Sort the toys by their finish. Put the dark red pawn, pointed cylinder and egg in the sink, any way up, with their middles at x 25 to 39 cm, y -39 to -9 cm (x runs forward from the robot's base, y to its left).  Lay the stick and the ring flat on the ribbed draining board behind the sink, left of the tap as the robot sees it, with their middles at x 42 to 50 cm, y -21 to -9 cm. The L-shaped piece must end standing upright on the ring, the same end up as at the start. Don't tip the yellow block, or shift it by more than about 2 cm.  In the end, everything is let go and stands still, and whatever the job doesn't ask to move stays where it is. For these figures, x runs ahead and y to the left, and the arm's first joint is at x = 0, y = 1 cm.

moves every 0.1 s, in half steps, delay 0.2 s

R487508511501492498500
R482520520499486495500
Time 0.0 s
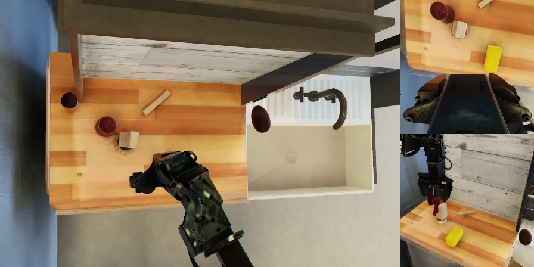C572 R524642238494600499402494483056

R465534537499470495500
R455548546496458491500
R449554556499448490500
R445560559499442490500
R455554550500456493500
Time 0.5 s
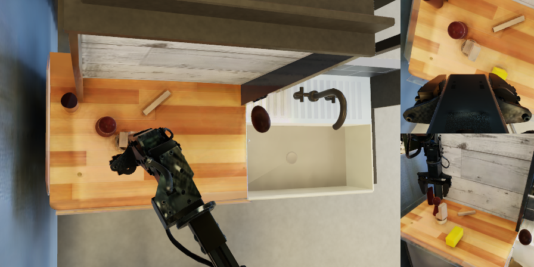C572 R516647248495600502409497460056

R464548539497472494500
R479534525497488494500
R488524516499496495500
R500512507498502496500
R509502505498506499500
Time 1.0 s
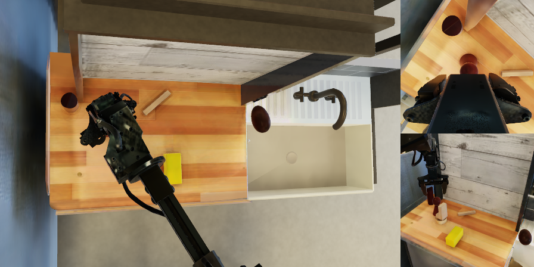C572 R505656259498600503424500435056

R511500502498506499500
R509500501
R510502499
R510502499
R512502500
R512502500
R512504500
R505502499
R503502499
R504502498
R505502499
R505500499
R504502498
R504502500
R504500500
R504500498
R504500498
R503500499
R504502500
R515526497496502500500
R522550494493502500500
R523556497494504499500
R520556498494504499500
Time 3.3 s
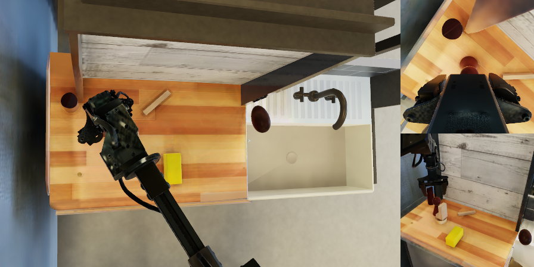C572 R505658259498600502424500435056

R511540497
R505530496498502496500
R503510499501502498478
R502496501503500499478
R502496501500500500470
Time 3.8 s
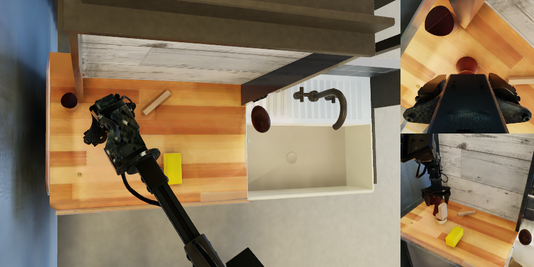C572 R506667259499600500423499436052

R503500499498500499482
R504502500498502499488
R504502500500502500488
R503500499500502500488
R501472505503500499490
R498446508504500500490
R499444506
R499448506
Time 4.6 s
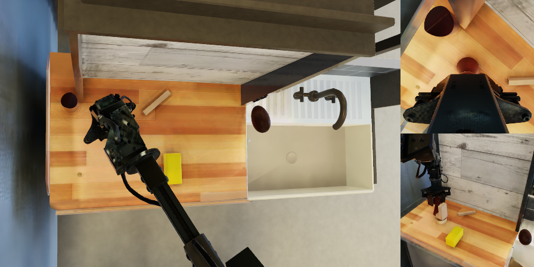C572 R506666259498600500423499436031

R503480502
R505506499498502499490
R504508500
R504504500
R504502500
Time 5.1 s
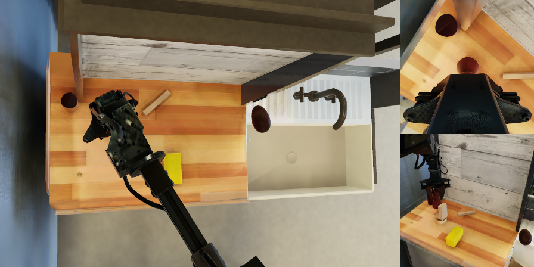C572 R506659260497600501423499436030

hold
R505472503
R506442506501504503490
R510426506
R516414505504502500490
R555444493503504499490
R591478479502506501490
R625500468499514502490
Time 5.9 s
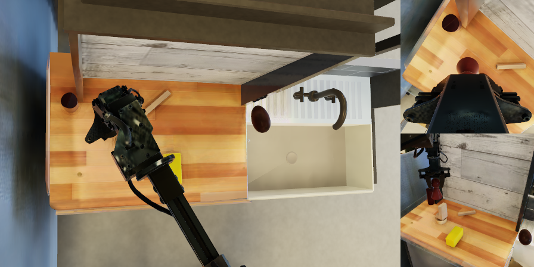C572 R508647259498600500423498436030

R642506471500520500490
R644512470500522500490
R643520469500522500490
R641530468500524500490
R640534465500526500490
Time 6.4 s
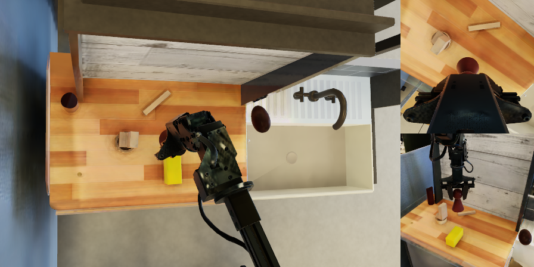C572 R536649252499600501418499443030

R640526465500526500490
R644518463500526500490
R642528462497526501490
R641544457493526500490
R633558457495524501490
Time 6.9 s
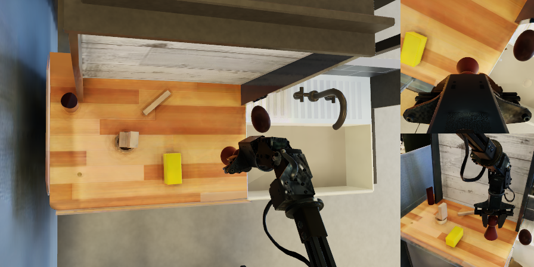C572 R568655244499600501410500457030

R626570457496522502490
R608580470500520500490
R590586485503518499490
R554590490500512500490
R532588493500508500490
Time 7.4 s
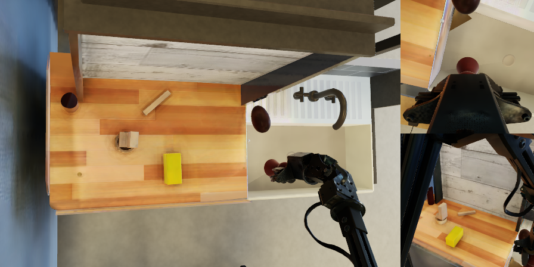C572 R596670238500600501405500470030

R510574494497502501490
R500564500497500501490
R502546501
R500534500
R501514498500500500519
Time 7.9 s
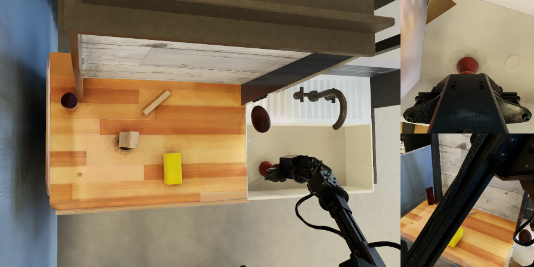C572 R602688237500600500404500473030

R500502496500500500519
R501498498500502500514
hold
hold
hold
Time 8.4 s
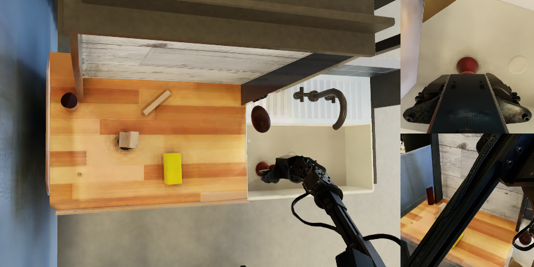C572 R601691236500600500404500473048

R498478492497500501500
R495454485495500501500
R488420493496492500500
R483398502499482497500
R454400512500468496500
R418412517499456495500
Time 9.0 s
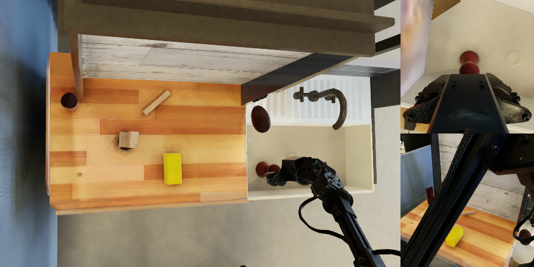C572 R601680235500600499404499471048

R385436519498442492500
R370450524499432490500
R361458533502422489500
R358460545506416490500
R356478537503412488500
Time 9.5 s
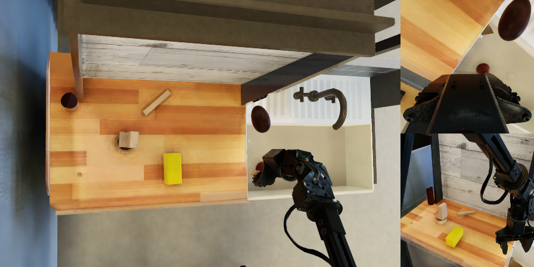C572 R580663241507600500424505435048

R355494527498410487500
R352496521502408489500
R352492521508408491500
R350490515509412492500
R349490514508416493500
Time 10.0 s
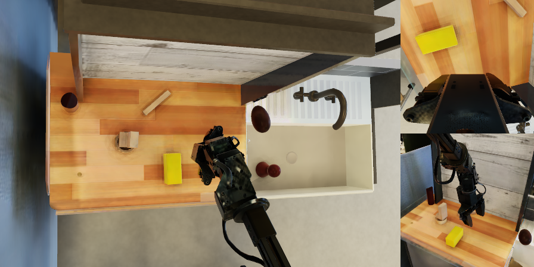C572 R547658248513599510488512401048

R352492516508420493505
R356492518507426495505
R359494527505438499500
R363496534503450502500
R385500540502466501500
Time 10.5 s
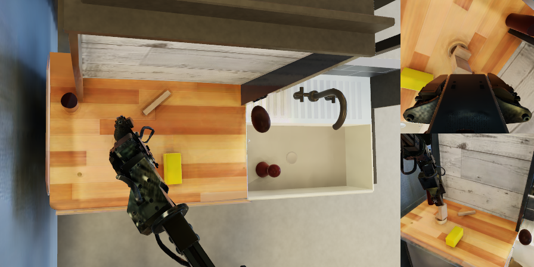C572 R513654255506596527553520418052

R409504542500478500500
R447518536498490499500
R476530525
R496522511498502499500
R500504504500502500500
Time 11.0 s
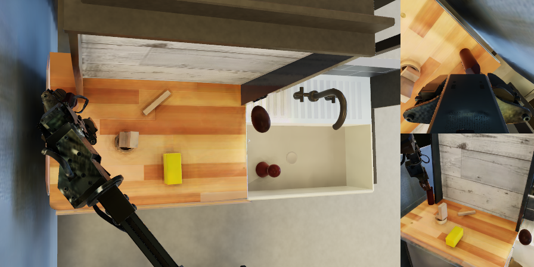C572 R491654265499595530570522432053

R502496504
R501496503
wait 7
R502520513502502501500
R505538524503504502500
R507552525501502498500
R509558524502500497500
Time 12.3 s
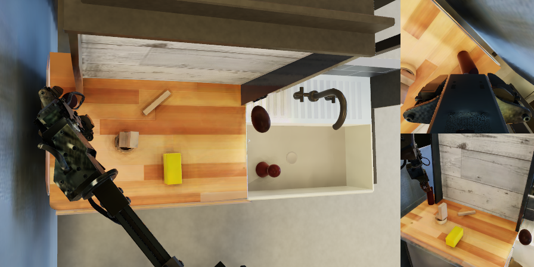C572 R490657266499595530570522432053

R506544517
R504532509500500500500
R499512502498500499490
R499500497498502499490
R499498497500500500465
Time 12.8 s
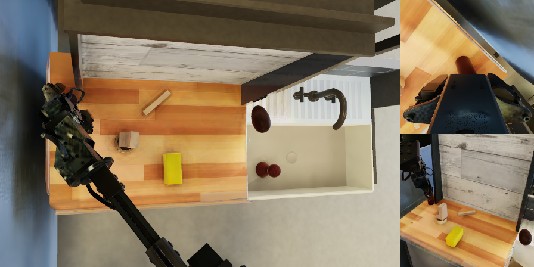C572 R490667269500595530570522432051

R498500499500500500470
R501502498500500500483
R501504498498500499485
R501504498498500499485
R501504498500500500485
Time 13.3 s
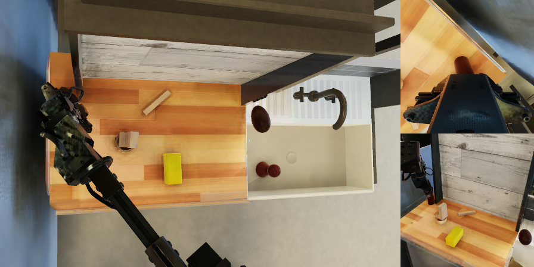C572 R489667270499595530570522432030

R499486486498500499490
R496470475497500498490
R498464476
R497462482
R498482492
R502502501
R502508501
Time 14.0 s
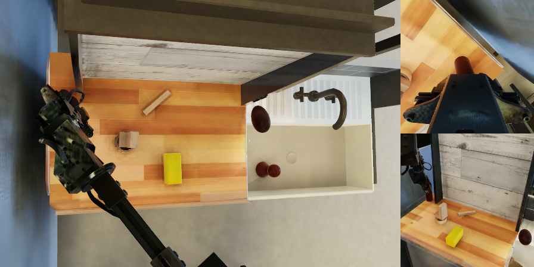C572 R490661267500595530570522432030

R503506499
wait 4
R499478486
R498456471501500498490
R501432462
R497410457
R528424468501500503490
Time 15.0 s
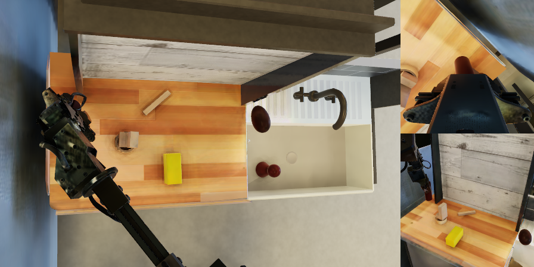C572 R491657265501596529569520431030

R562446480501502505490
R604474484
R632488488502508501490
R647498490498512499490
R646504492498512499490
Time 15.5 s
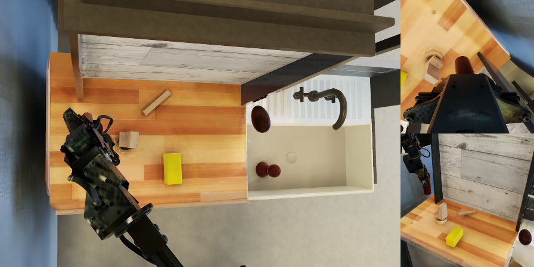C572 R503644257500596528570520431030

R643512493500512500490
R645518494500512500490
R645526494498514499490
R644528495499516497490
R643524493498516499490
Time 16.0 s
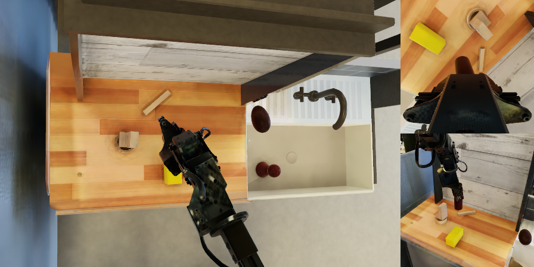C572 R535648255504596527566518427030

R645516489498514499490
R647524486497516498490
R647536481492516498490
R647536490497516498490
R645532501503516499490
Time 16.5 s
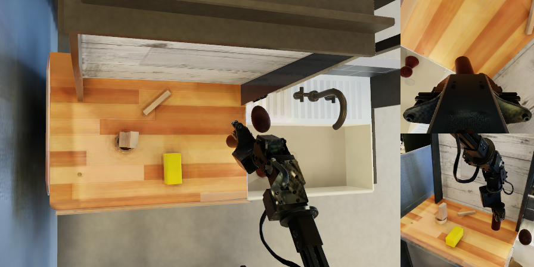C572 R568653254508597524562515423030

R638546497503514499490
R633560494502514497490
R605584487498512499490
R581596487497508501490
R547594490
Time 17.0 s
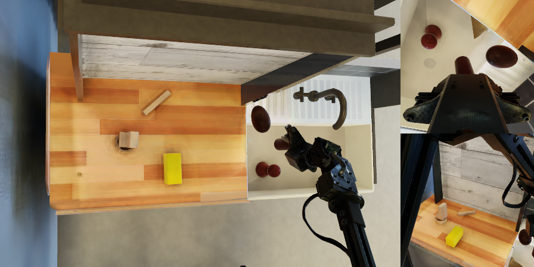C572 R599664253511597523556513418030

R525590493
R506574497
R497560501
R497542501
R499532502
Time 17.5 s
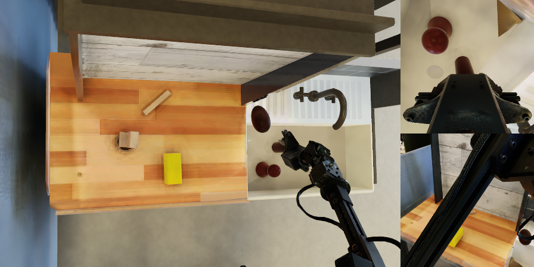C572 R607685252511597521554512417029

R500514500501500498516
R499502497501500498516
R501496498501500498513
hold
hold
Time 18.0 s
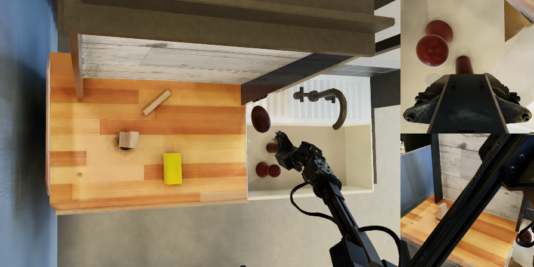C572 R607690252511597521554511417044

hold
R498484492497500501500
R496466486
R495434501498514503500
R492412518498528503500
R485420526495554509500
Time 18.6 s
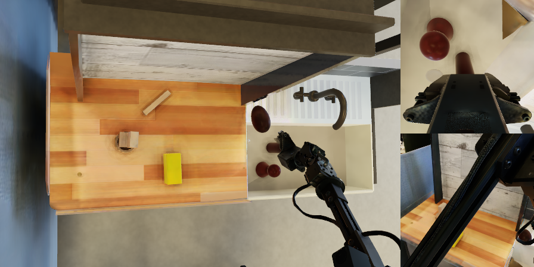C572 R607686251512597520553511416044

R472436528494576515500
R458466524491582523505
R452486519491582527505
R456478523498584527505
R461466528505582524500
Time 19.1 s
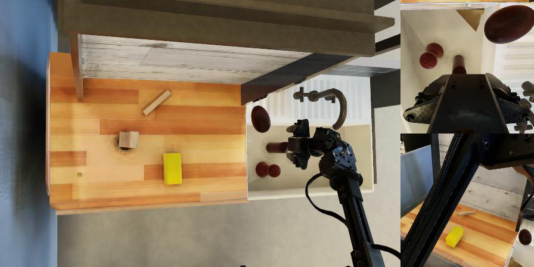C572 R602672254505600508492508401048

R459474523508582523500
R457486514510584522500
R454480520514582520505
R450478522515580518505
R458496517509554512500
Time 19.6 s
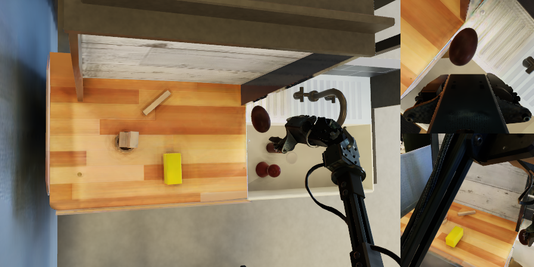C572 R593667259491598515422502437052

R464518510502528508500
R482514503501512503500
R497498501501502498500
hold
hold
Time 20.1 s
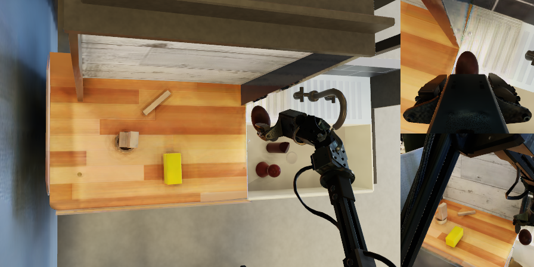C572 R587665263491596526405499468055

hold
R499502497
R494518510502498501500
R489534524504496500500
R487548523
R486552520
R490538513
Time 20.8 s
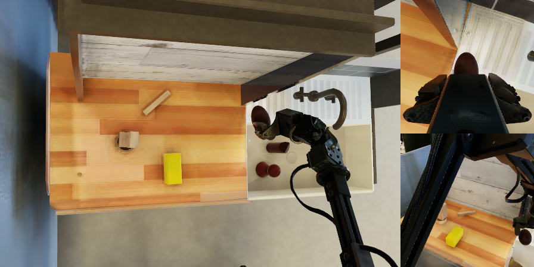C572 R586669264491596526405500468055

R494524510
R500508504500498500488
R502500501500500500487
R502496501500500500475
R501496503500500500482
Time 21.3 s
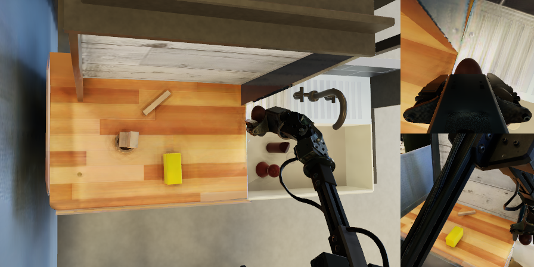C572 R585676265491596526405499468048

R501498503502500501488
R501498503502500501488
R499498502500500500488
R506482490497502501490
R512466479495504501490
R510460483
R509460489
R504482498502500501490
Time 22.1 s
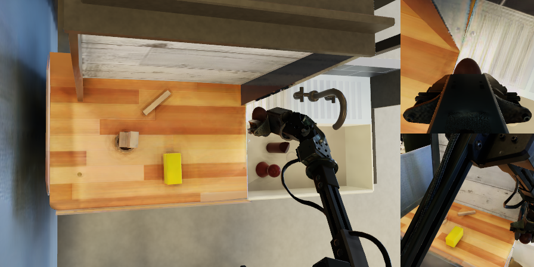C572 R585673264491596525406499467039

R498498503503498499490
R498504503
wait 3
R514496487502500501490
R528496475504500500490
R557506454503496499490
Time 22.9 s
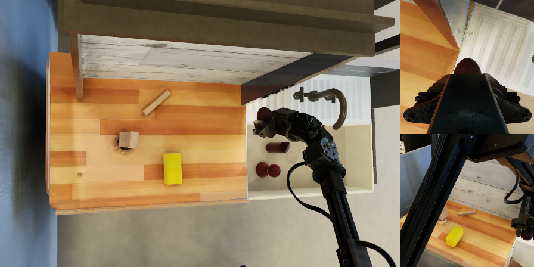C572 R586670263491596525406499467039

R582508441503492499490
R602518439501490503490
R613528441500488504490
R610536450500490504490
R600544454500492504490
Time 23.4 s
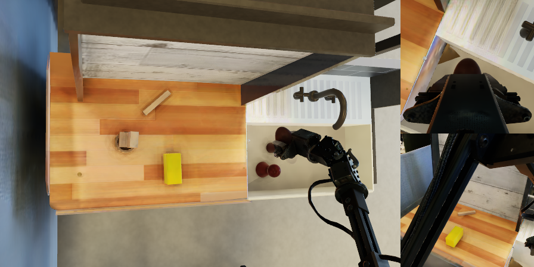C572 R601672253488596525411501455039

R580558470503496499490
R565572480504502498490
R535578488
R520572493
R507558500
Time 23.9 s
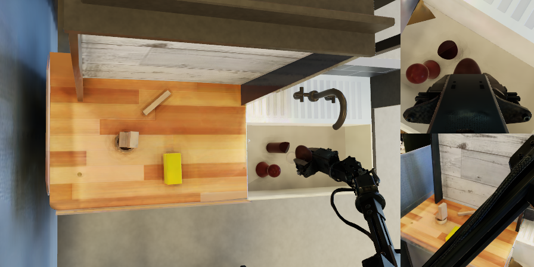C572 R619686245485596524414500448039

R500548504500500500490
R502534504
R502522504
R503510502501500498518
R502500501501500498518
